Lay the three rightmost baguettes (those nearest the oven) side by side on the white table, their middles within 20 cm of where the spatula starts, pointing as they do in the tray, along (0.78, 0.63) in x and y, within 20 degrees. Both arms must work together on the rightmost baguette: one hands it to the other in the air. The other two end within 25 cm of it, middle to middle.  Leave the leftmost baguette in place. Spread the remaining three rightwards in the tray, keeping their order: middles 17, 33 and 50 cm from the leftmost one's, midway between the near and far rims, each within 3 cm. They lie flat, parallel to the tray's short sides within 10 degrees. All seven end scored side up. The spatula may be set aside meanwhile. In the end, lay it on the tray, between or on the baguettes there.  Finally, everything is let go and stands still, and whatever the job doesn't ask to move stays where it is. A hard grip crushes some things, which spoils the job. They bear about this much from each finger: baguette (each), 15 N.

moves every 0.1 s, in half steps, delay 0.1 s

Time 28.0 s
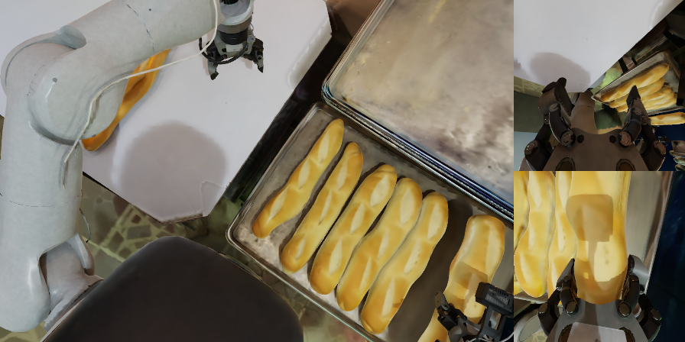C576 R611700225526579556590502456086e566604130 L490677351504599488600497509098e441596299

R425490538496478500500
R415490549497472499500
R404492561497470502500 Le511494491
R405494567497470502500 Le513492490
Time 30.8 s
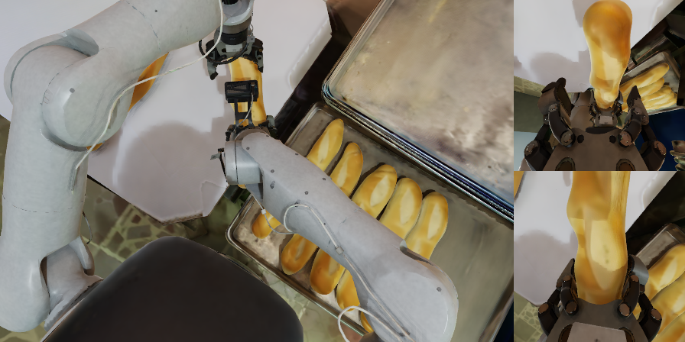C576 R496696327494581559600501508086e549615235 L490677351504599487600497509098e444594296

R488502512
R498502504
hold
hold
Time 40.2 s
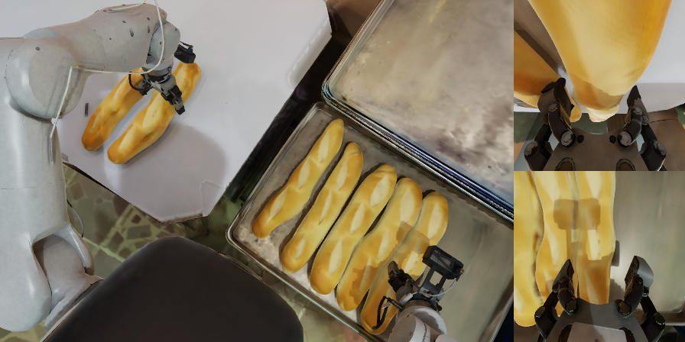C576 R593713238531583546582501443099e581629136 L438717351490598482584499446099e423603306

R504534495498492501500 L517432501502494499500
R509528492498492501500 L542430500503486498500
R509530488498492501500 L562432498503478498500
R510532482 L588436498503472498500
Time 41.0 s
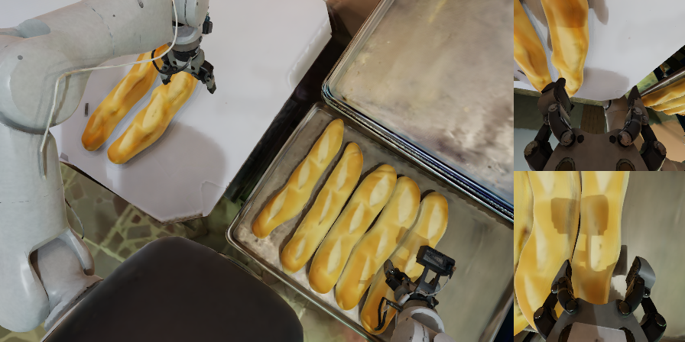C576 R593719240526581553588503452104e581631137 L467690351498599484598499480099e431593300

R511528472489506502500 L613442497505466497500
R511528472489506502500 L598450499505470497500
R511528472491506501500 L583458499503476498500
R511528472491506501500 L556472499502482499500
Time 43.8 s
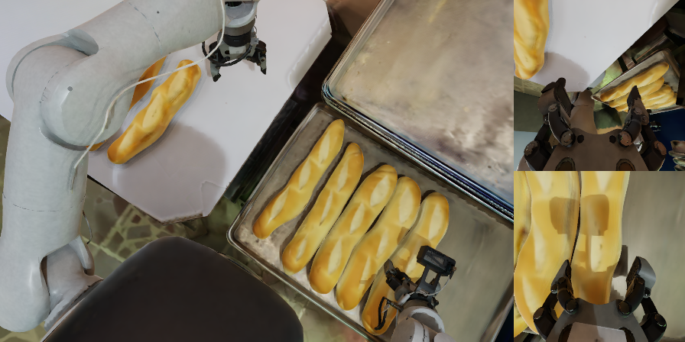C576 R594720240526581552587503451104e581631137 L492677350504599487600498509099e444595297

R507526473489504502500
R507526473489506502500
R507526473489506502500
R507524473491506501500
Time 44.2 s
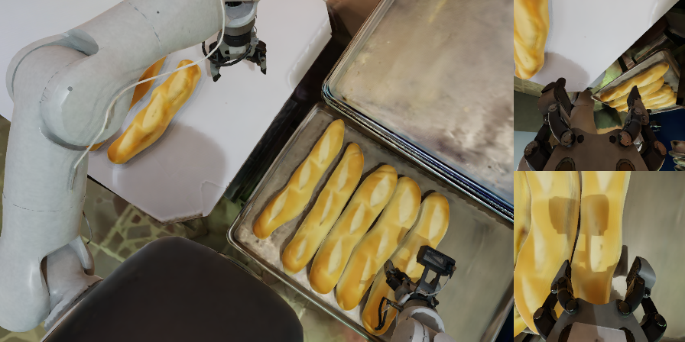C576 R594720240526581552587503452104e581631137 L492677350504599487600498509099e444595297

R507524473492504502500
R507526473492504502500
R508524474489504502500
R508524474489504502500
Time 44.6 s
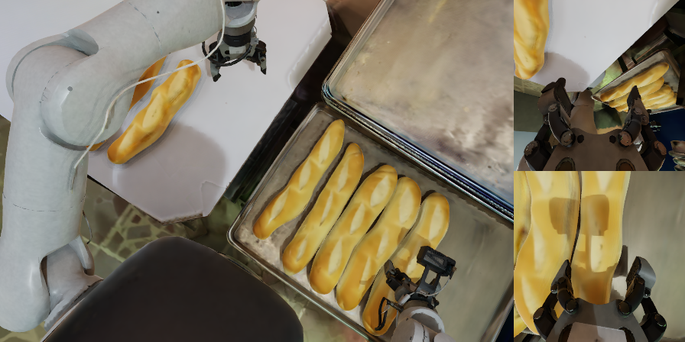C576 R594721238526582550587502451104e581631137 L492677350504599487600498509099e444595297

R504516484494504501500
R499504498
hold
hold
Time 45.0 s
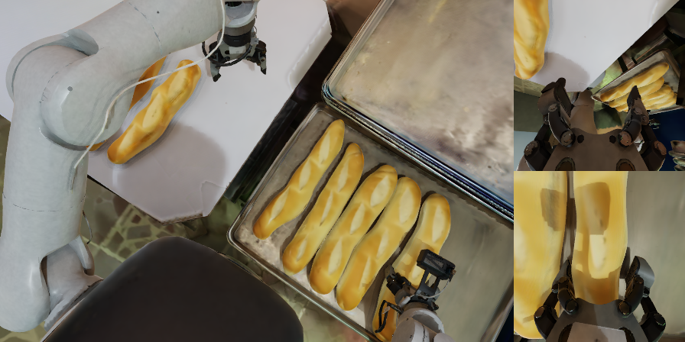C576 R595723236527584548586501449101e581631137 L492677350504599487600498509099e444595297

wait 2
R500498500502500499505
hold
R499500498500500500505
R500500500500500500505
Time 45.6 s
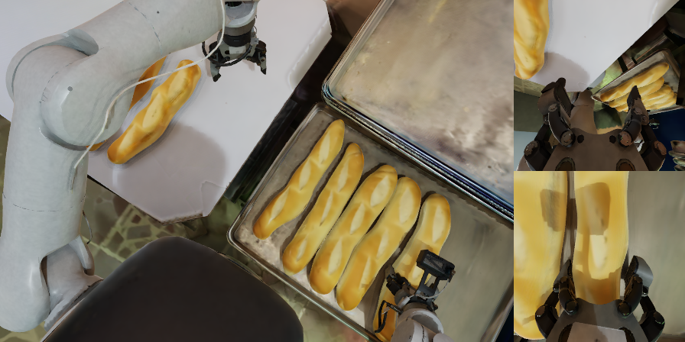C576 R595723236527584548586501449097e581631137 L492677350504599487600498509099e444595297

hold
R500500500500500500505
hold
R500500500500500500505
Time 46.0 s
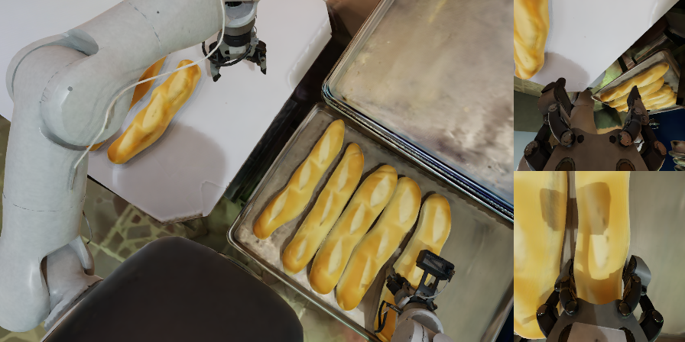C576 R595723236527584548586501449092e581631137 L492677350504599487600498509099e444595297

R500500500500500500505
hold
R500500500500500500505
hold
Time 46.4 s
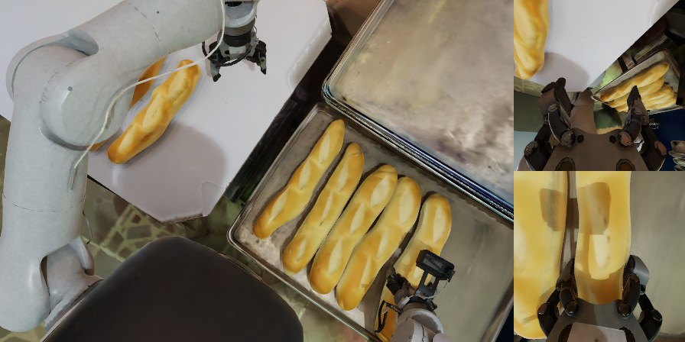C576 R595723236527584548586501449088e581631137 L492677350504599487600498509099e444595297

R502500499500500500505
R503500501
R502500499500500500505
R502494499
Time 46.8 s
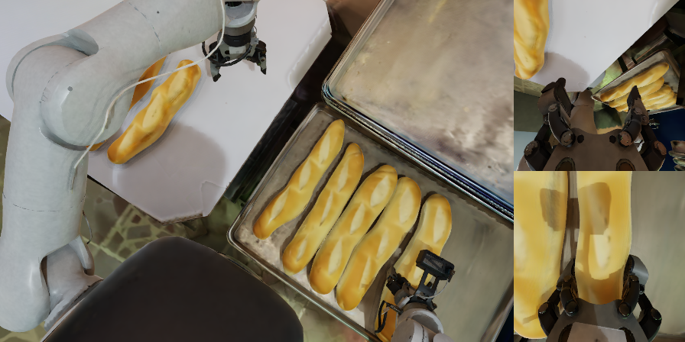C576 R595723236527584548586501449085e581631137 L492677350504599487600498509099e444595297

R502490499
R503476501502500499505
R503464498
R509446495502498496500
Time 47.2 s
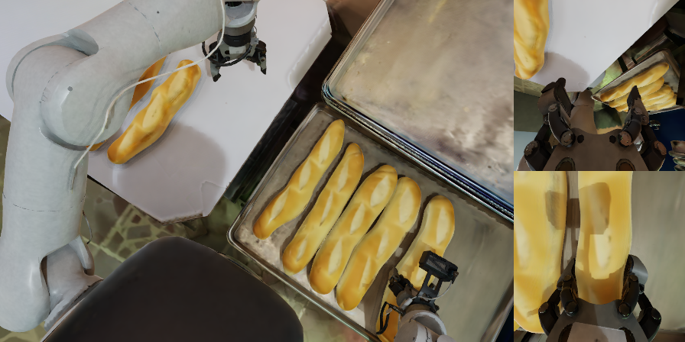C576 R595721235526584547586502449084e580626137 L492677350504599487600498509099e444595297

R514434492504498495500
R515428491506498494500
R518430487506500494500
R513446490504500495500
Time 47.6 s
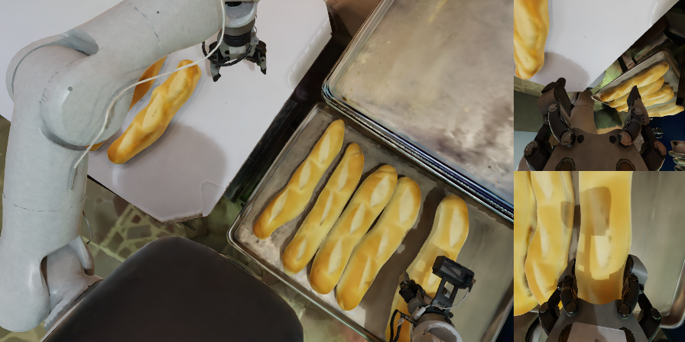C576 R597707233527582551586503449083e575612135 L492677350504599487600498509099e444595297

R510462494
R503482498501500497505
R500492500
hold
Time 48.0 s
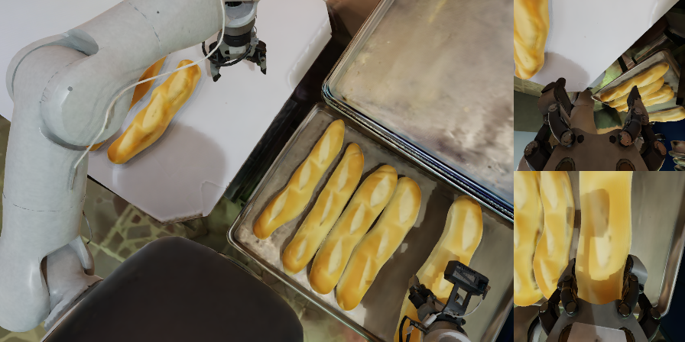C576 R599703232529581551586501449083e572607134 L492677350504599487600498509099e444595297

hold
hold
R493496504500494500500 L500500500500500500495
R486496508500490500500 L500500500502500499495
R475496517500484500500 L500500500502500499490
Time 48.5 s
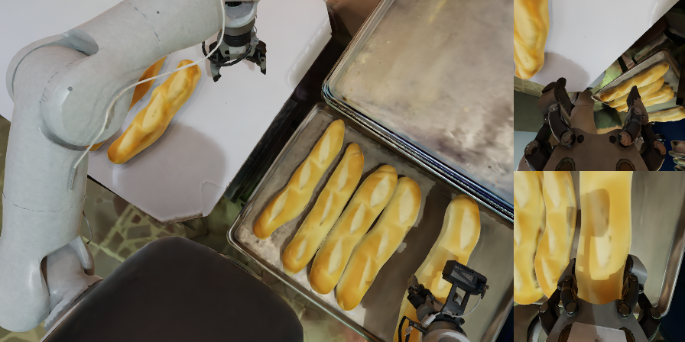C576 R598702233528581552587501451083e572607134 L492677350504599487600498509097e444595297

R464496522500478500500 L501498497499500498493
R450494530500468500500
R441492534498462501500
R432490542499460503500 Le509496492
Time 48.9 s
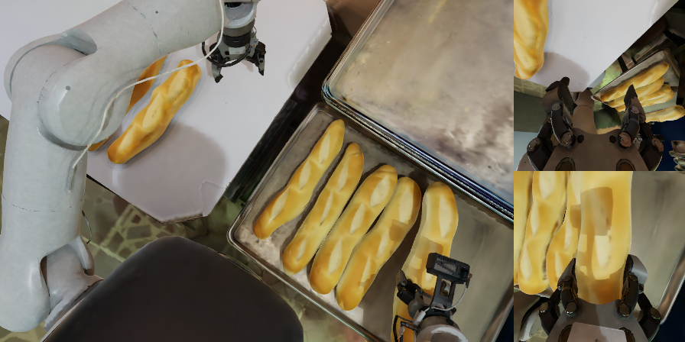C576 R590701238518581556595501468083e573607135 L492677350504599487600497509089e444594297

R429490548501460502500 Le511496491
R424492556500464500500e539560518 L497500502
R421494559498466501500e547578528
R414494571502470503500
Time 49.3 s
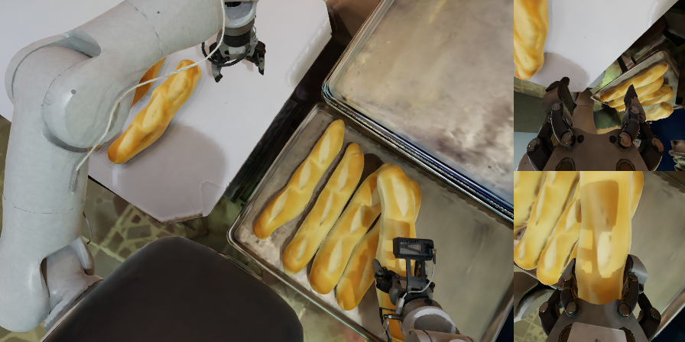C576 R575699248503582557600499495083e578612140 L492677350504599487600497509089e444594296

R415498572502476503500
R412506570499480503500
R413508569496482500500
R413508569497486499500
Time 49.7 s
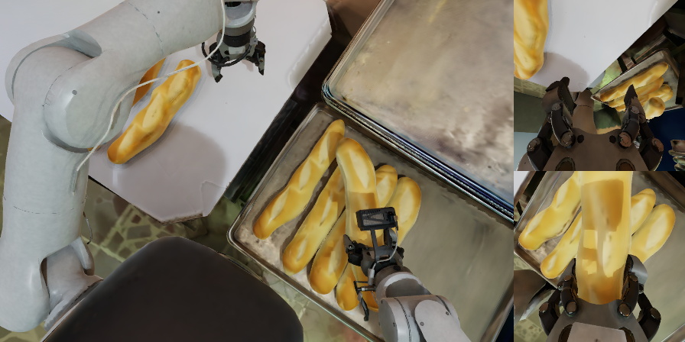C576 R559697263493581558599502510083e584612157 L492677350504599487600497509089e445594296

R415506572499488498500
R414506571497492499500
R415504575
R412504575
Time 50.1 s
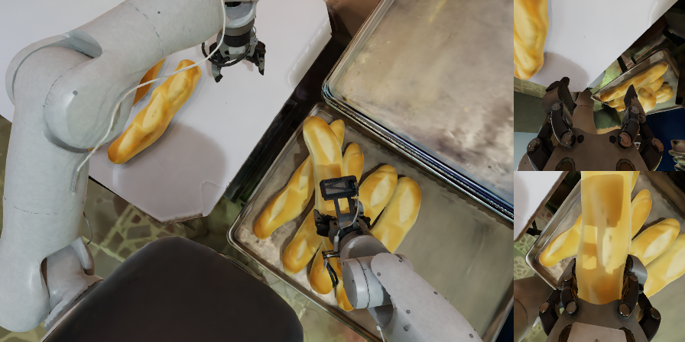C576 R541698280490582557599502515083e582606185 L492677350504599487600497509089e445594296

R412502575e471512611
R413502576e466520605 Le510498494
R413502576 Le510498494
R414504578500500500500
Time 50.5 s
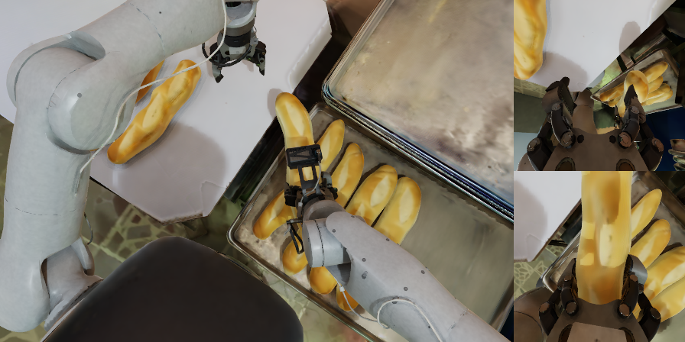C576 R526698294490582557599501515082e576607204 L492677350505599487600496509089e446594295

R415502580500502500500
R415502580500504500500
R417502579500506500500
R417502576
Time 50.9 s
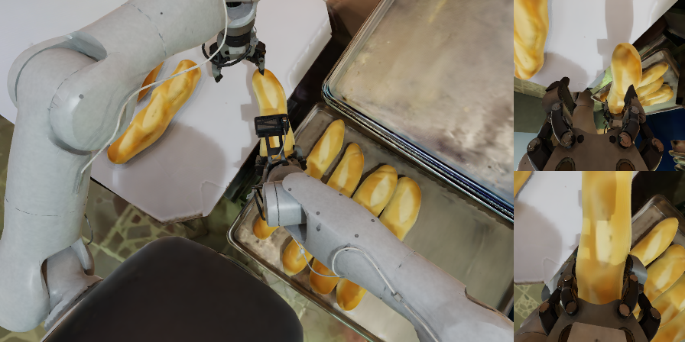C576 R511698310493582557599501512082e564610222 L492677350504599487600497509089e446594295

R420502572501504502500
R436500560
R445502548498504501500
R464502533
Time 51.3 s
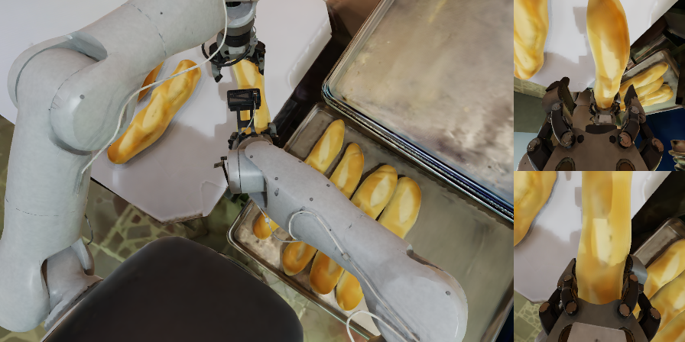C576 R498698323494582558600501508082e551614233 L492677350504599487600497509089e446594295

R472500524
R487500510
R492500502
hold
